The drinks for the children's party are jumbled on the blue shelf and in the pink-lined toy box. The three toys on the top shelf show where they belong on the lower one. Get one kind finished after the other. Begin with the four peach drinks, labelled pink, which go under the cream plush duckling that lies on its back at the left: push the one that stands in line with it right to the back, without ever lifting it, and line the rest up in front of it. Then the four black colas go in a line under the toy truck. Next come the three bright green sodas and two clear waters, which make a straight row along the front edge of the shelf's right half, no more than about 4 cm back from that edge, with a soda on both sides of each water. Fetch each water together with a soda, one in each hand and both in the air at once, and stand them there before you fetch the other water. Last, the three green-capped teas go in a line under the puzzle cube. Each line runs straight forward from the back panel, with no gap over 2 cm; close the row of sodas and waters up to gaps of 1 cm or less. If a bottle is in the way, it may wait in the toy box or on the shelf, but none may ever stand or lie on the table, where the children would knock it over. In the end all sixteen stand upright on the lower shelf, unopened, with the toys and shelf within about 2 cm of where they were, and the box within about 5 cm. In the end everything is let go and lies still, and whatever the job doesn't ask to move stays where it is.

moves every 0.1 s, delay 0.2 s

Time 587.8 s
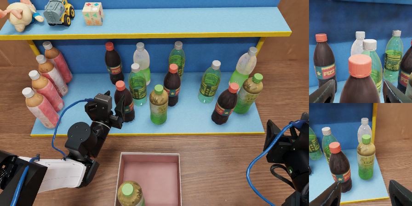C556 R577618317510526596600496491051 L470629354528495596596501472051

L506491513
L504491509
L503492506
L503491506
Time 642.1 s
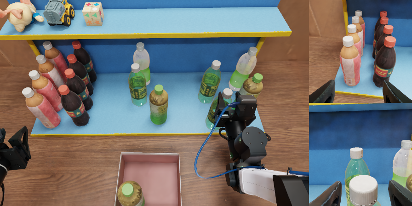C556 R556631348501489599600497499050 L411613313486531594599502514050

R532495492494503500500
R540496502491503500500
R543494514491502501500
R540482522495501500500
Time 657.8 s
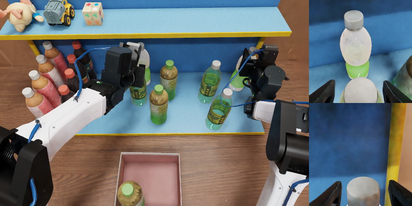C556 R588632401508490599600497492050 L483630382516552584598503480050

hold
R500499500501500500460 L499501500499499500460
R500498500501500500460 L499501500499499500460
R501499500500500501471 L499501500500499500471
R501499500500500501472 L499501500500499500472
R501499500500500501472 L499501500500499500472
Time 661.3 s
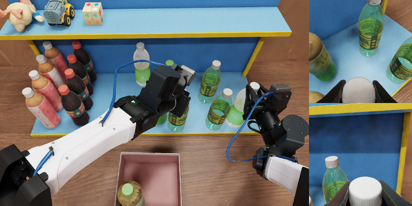C556 R572625354489489599599497511029 L524629353548556568581502441029

R498518499 L503493496503503497490
R498510499 L502493496502503498490
R498504499 L502493496502503498490
R498503499 L502493496502503498490
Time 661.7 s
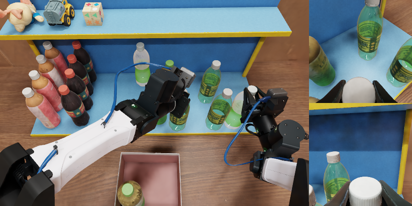C556 R572630354489490599599498511029 L524630353549554568580503440029

R498504499 L502493496502503498490
R498505500 L502493496502503498490
R499504500 L501493496501502499490
L500493496
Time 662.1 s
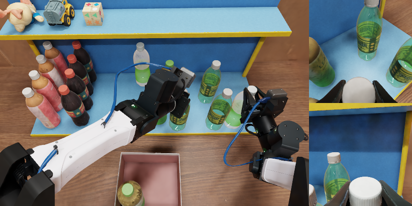C556 R572630354489489599599497511029 L525630353550553568579503439029

L500493496
L500493496
L500493497
L500493498
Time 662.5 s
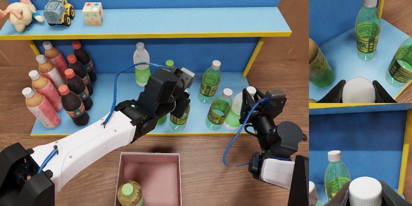C556 R571630354488489599599497511029 L525630353551553568579503439029

L500493498
L500493498
L500493499
L500494500
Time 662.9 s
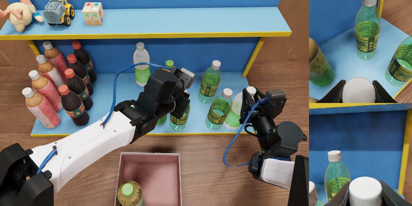C556 R571630354488489599599497511029 L525630352551554567579503438029

L500494501
L500494501
L500494501
L500494501
L500494502
L500494502
L500494501
L500494501
L499495502
L500496502
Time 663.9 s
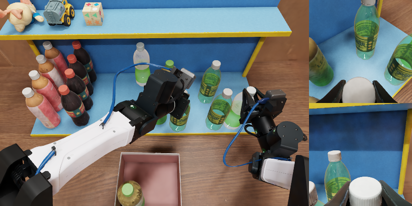C556 R571630354488489599599497511029 L525629352551554567578503438029

L500498501
L500498501
L500498502
L500498502
L500498501
L500498501
L500498501
L501498501
L501498501
hold
R500500500500500500523 L501498501501500499523
R500500500500500500523 L501498501501500499523
R500500500500500500518 L500499500500500500519
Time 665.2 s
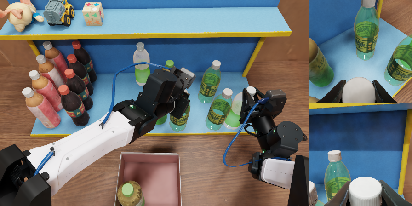C556 R571630354488489599599497511032 L525629352552553567578502438031

R500507501497500501500 L499517498496500504500
R500507501497500501500 L499533499494500506500
R500506501 L499534499494500506500
R499504500 L499532500494500505500
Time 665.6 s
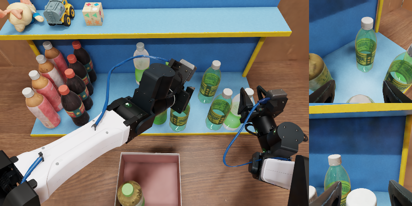C556 R572629354489487599599497511050 L525619352554546570579502438051

R501502495 L496528496495500505500
R503502489499501500500 L494519492496501503500
R503500478 L487504485
R503501468 L481491478
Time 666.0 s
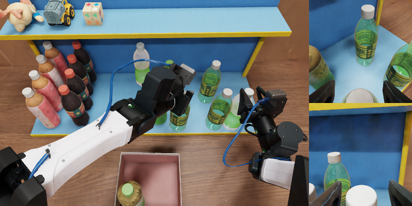C556 R572629352489488599599497510050 L524628351552552568578502438051

R498496472496499500500 L474476482503499498500
R492494480492498500500 L472464491507497494500
R486487493490498498500 L464467510510495492500
R484481502490499496500 L459475523512493491500
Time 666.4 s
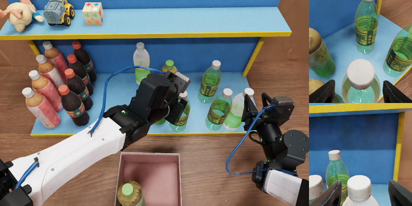C556 R573628346491494599600500509050 L518625346551552568579502439051

R481472515490500494500 L454484535513491491500
R480465524490502493500 L454489540515492491500
R478469533487504493500 L457494543516492491500
R478475539484505493500 L461507544514493493500
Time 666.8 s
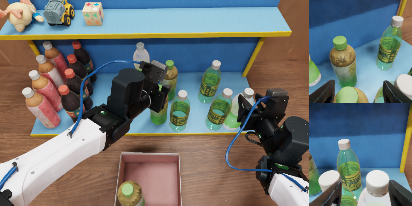C556 R565626347488515598599502511050 L503617359547533582587501450051

R480488542483506493500 L468526544512493495500
R483500541483507494500 L471534544511492495500
R488507535486507495500 L476534540510492496500
R491507530490506496500 L479532537510492497500
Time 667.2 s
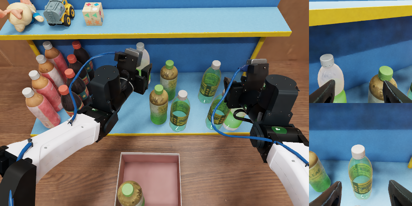C556 R555623359491538592599499510050 L489616375538509592592501461051

R495504522494505498500 L483523531509492497500
R496503516496504499500 L486512528509493497500
R498501510498503500500 L489498522508494497500
R499500508 L490492517507495498500
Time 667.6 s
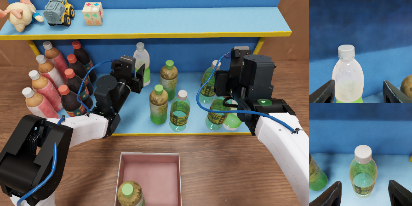C556 R552626365497548588600495506050 L483629385532499595595501468051

R499499506 L493490510506496499500
R498500506 L495490507505497499500
R498500505 L496491505504498499500
R497500505 L496491505503498499500
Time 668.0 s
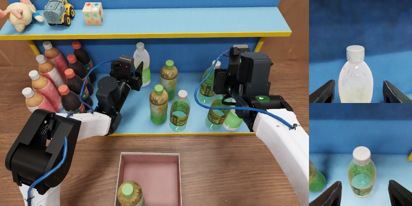C556 R553626366499548588600495504050 L482629387529496595596500471051

R498501504 L496491505503499499500
R498500502 L496491505503499500500
L497493504
L498496502
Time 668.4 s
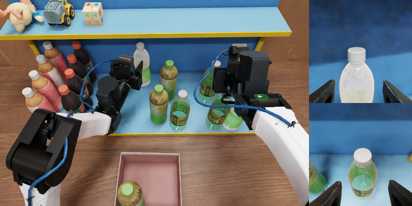C556 R552626367498549587600496504050 L482628388529494596596500471051

hold
hold
hold
R500503505 L502500505
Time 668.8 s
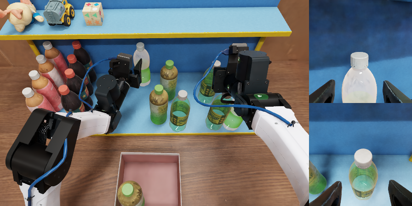C556 R552626367498548587600496504050 L481627388528493596596501472051

R500506510 L504501510
R499513522 L508503522
R498517532 L511506531
R498519536 L512506534
R499519534 L511504532
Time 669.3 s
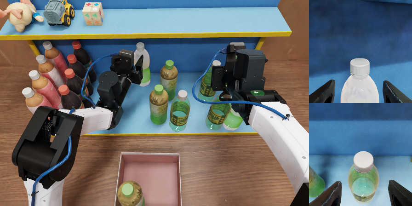C556 R552629373498549587600496504050 L483626395528491596596501472051

R500512525 L508501524
R500506517 L506499516
R500500509 L503501508
R500497505 L502503503
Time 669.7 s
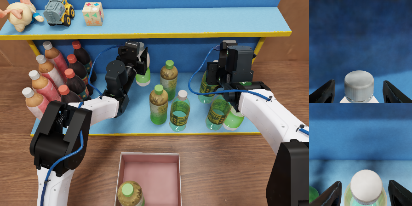C556 R551636382498550586600496505050 L486626405528492596596501472051

R500497503 L501505501
R500497502 L501506501
R500498502 L501506501
L501506500
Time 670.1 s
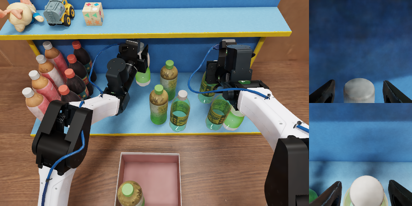C556 R551636383498549587600496505050 L486626405528491596596501472051

L500504500
L500502500
hold
hold
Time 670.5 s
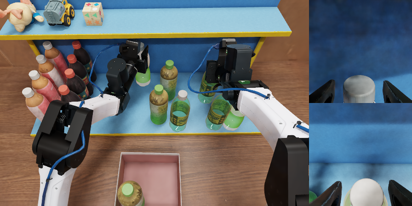C556 R551635384498549587600496504050 L486627406528493596596501472051

hold
R500500500500500500460 L500500500500500500460
R500500500500500500460 L500501500500500500460
R500500500500500500471 L500501500500500500470
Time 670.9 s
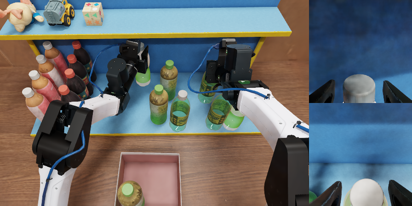C556 R551635384498549587600496504029 L486627406528493596596501472030

R500500500500499500472 L500500500500500500472
R500500500500499500472 L500500500500500500472
R500500500500499500472 L500500500500500500472
R500489500 L500492500
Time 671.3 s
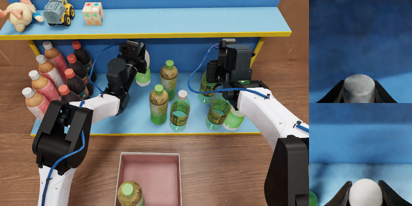C556 R551635384498549587600496504029 L486627406528493596596501472029

R500478500 L500484500
R500478500 L501483494
R501478501 L501483487
R501478503505500500490 L501483477
R501478503505500500490 L500484470501498499490
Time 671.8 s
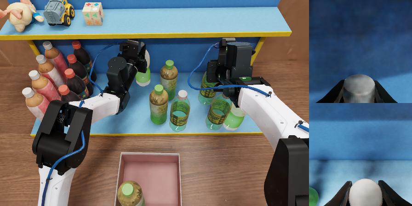C556 R551635383498552585600496504029 L487627406528494596596501472029

R501479503505500500490 L497482464502497499490
R500478502505500500490 L499480460502497499490
R500479502505500500490 L499469456502497499490
R500479503505500500490 L499457453502498499490
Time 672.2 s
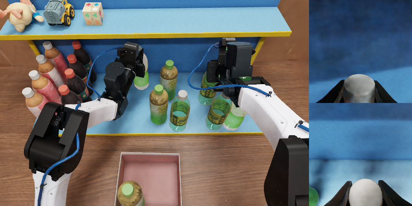C556 R551635383498553585600496505029 L484627398525495597597501475029

R500481502505499500490 L496447444504497499490
R500484501504499500490 L493437435506497498490
R501489499 L488428427509496496490
R501490499 L484420422512495495490
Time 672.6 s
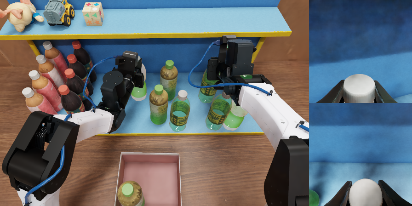C556 R551633384498551586600496504028 L483627383523504597597503477029

R500490499 L487419420513495494490
R500490499 L492423419513494494490
R500490499 L508431423512494494490
R500491499 L519439427511494494490
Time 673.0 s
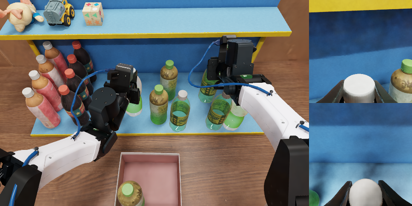C556 R551633384498551586600496505028 L482614359520503598598504480029

R503490499 L532445437510493494490
R507489498501501500490 L538448445508491494490
R512481496 L543449455507489494490
R519473492 L547441464508487492490
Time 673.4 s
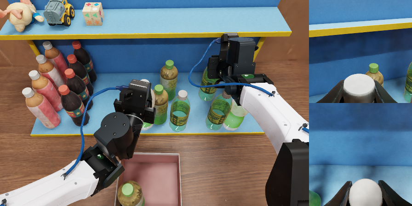C556 R551629384498549587600496505028 L498607338521501598597507479029

R533470489 L550445474508487491490
R542469487 L550456479506488492490
R555478485500499500490 L545475488504488492490
R562489484499497500490 L541486494504490492490
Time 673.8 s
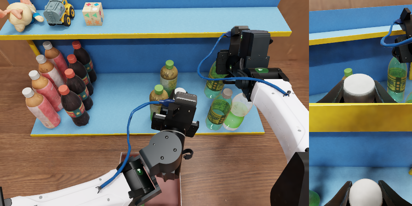C556 R560620381499549587600496503028 L521599329515496599599509486029

R563500480498495500490 L534500503504491492490
R560506475498493500490 L529508509503492493490
R546510468498491500490 L519510520503492493490
R534511463499490501490 L511508529503493492490
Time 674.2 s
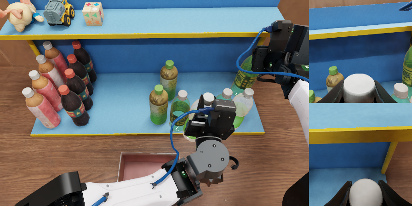C556 R588615373502548587600496500028 L538610332504496600599510496029

R514519461499490502490 L503496531504495491490
R499533460497491503490 L496488534505496490490
R484546467495491505490 L496479529505498489490
R476551473494492506490 L501476523505501489490
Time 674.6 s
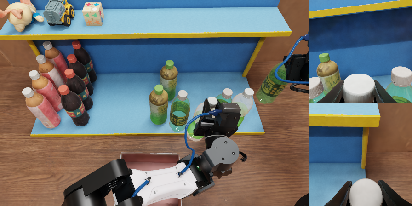C556 R599612362502544590600492502028 L539622341497497600599512503029

R473549479494493506490 L502478520505502490490
R474545482494495506490 L501482522505502491490
R480545487494496505490 L501489516505501492490
R483548492494496505490 L500493511505501493490
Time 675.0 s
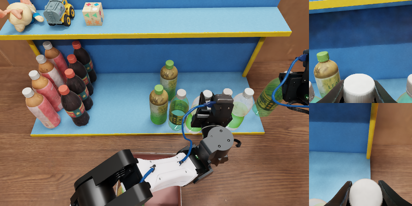C556 R594620355498545590600492506028 L539625348496496600599509505029

R488548495493497505490 L501490505505502493490
R489547495492497506490 L502492502504502495490
R490540496493497506490 L503492501503502496490
R490535496493497505490 L503491501502502497490
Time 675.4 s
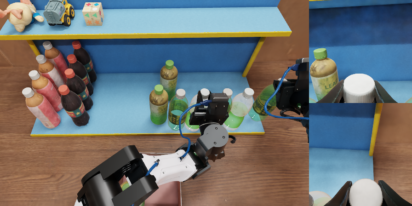C556 R592625353497544590599492507028 L538627351494494600600505506029

R490533497493497506490 L503491501502503497490
R490533496493497506490 L503491501502503497490
R490533496493497506490 L503491501502503497490
R490533496493497506490 L504491500502503497490
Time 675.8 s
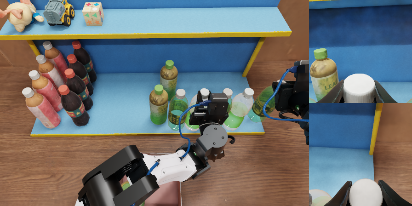C556 R592625353497543590599491507028 L538627351494494600600505506029

R491529497493498505490 L503491500502502497490
R494520499495498504490 L503492500502502497490
R498514501496499503490 L502492500501502497490
R500511500497500502490 L502492499501501497490
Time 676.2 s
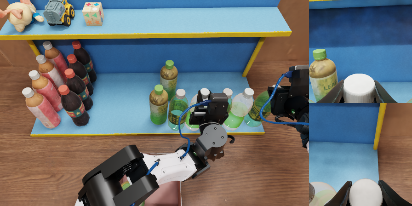C556 R589631352494547588599495509028 L538627351495493600600505505029

R500507500 L501492499
R500502499 L501492499
R500500500 L500492499
L500492499
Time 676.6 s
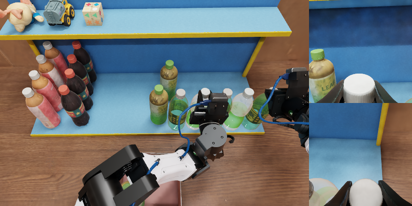C556 R589633352493549587599496510028 L538627351496493600600504504029

L500492499
L500493499
L500493499
L500494499
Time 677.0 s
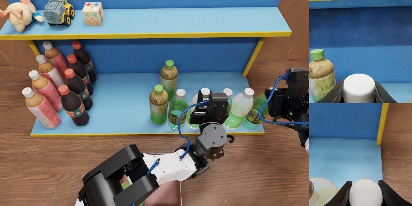C556 R589633352493549587599497510028 L538626351496493600600503504029

L499495499
L499496499
L499496500
L499496500
L499496500
L498497500
L498497500
L499497499
L499497499
L499498500
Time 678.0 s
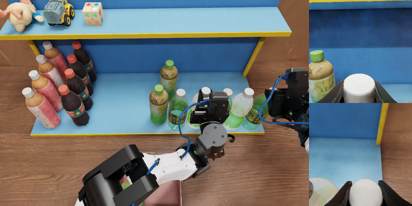C556 R589634352493549587599496510028 L539626351496493600600503504029

L499497500
L499497500
L500497499
L500497500
L499497500
R500499500500500500523 L499497500501500500523
R500500500500500500523 L500498499501500500523
R500499500500500500519 L500498499500500500519
